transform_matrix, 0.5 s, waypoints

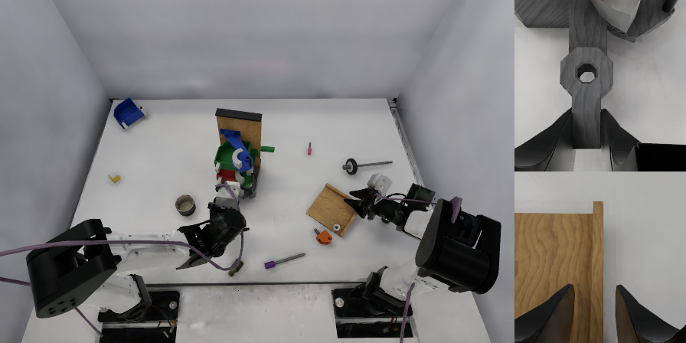R 291 -292 52, 63 73 -25, 77 -62 14, 27. L 246 74 53, 86 -16 -49, -18 -98 0, 16. Camera -109 9 852, 53 -2 -85, -2 -100 1
right matrix: 0.049 0.773 0.632 0.291 0.280 -0.618 0.734 -0.292 0.959 0.141 -0.247 0.052; gripper: 0.027
left matrix: 0.486 -0.180 0.855 0.246 -0.091 -0.984 -0.156 0.074 0.869 -0.002 -0.494 0.053; gripper: 0.016

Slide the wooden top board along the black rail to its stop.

left matrix: 0.485 -0.010 0.874 0.230 0.007 -1.000 -0.016 0.046 0.875 0.014 -0.485 0.059; gripper: 0.000
